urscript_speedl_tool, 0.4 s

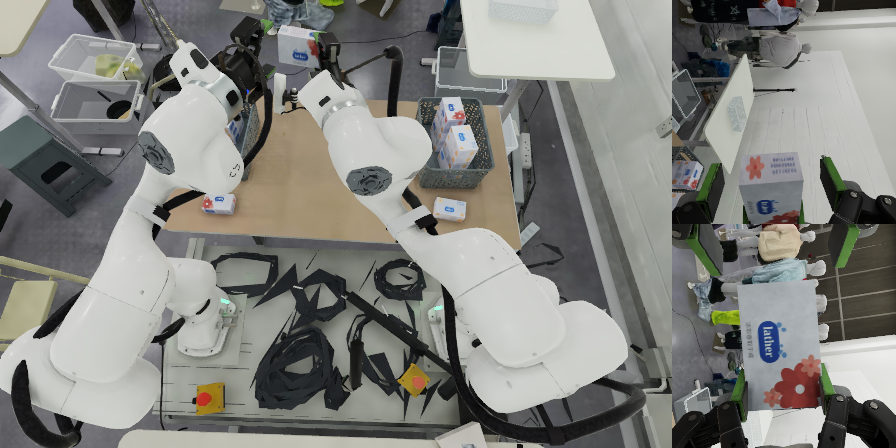R -34 504 615, -26 11 96, 9 -99 14, 55. L -132 496 621, 41 16 90, 10 -99 13, 81. Camera 1069, 0 91 42, 100 0 0

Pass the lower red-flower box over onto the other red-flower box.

speedl(in_tool([0.000, 0.001, 0.000, 0.00, 0.00, 0.00]), a=5) # right
rq_move(208) # right
speedl(in_tool([-0.059, 0.001, 0.052, 0.00, 0.00, 0.00]), a=5) # left
rq_move(0) # left
